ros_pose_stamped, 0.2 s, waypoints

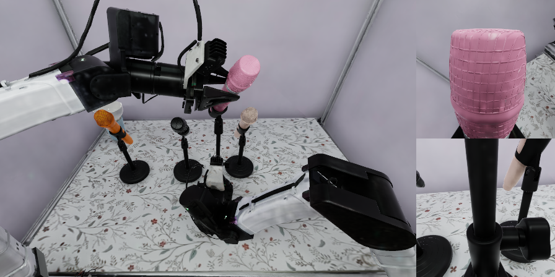R 307 -9 99, 98 -13 -11, -13 -99 0, 16. L 253 -29 419, 10 -98 -19, -79 4 -62, 34. Camera -91 9 579, 77 2 -64, 2 -100 -1
right_pose: {position: {x: 0.3068, y: -0.0088, z: 0.0993}, orientation: {x: 0.744, y: -0.049, z: 0.665, w: 0.046}}
right_gripper: {position: 0.0162}
left_pose: {position: {x: 0.2526, y: -0.0295, z: 0.4191}, orientation: {x: 0.367, y: -0.677, z: 0.589, w: 0.245}}
left_gripper: {position: 0.0340}

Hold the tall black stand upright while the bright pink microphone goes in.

right_pose: {position: {x: 0.3064, y: -0.0081, z: 0.0996}, orientation: {x: 0.744, y: -0.052, z: 0.665, w: 0.046}}
right_gripper: {position: 0.0000}
left_pose: {position: {x: 0.2759, y: -0.0236, z: 0.3937}, orientation: {x: 0.370, y: -0.677, z: 0.586, w: 0.247}}
left_gripper: {position: 0.0000}
